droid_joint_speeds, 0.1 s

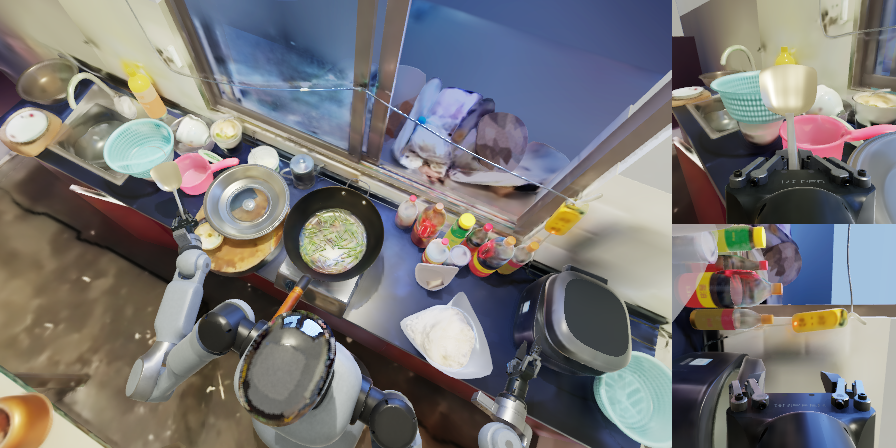R joints -145 52 93 129 -22 6 4, 357 -519 335, 99 -9 -11, 11 -1 99, 68. L joints 118 -65 -78 -119 -57 16 -34, 276 724 195, 57 77 -30, 79 -61 -3, 13. Camera 4 -78 1365, 37 19 -91, 46 -89 0

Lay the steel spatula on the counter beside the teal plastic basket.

[0.00, 0.00, 0.00, 0.00, 0.00, 0.00, 0.00, 0.33, -0.67, 0.01, 0.05, 0.55, 0.10, -0.05, -0.65, 1.00]
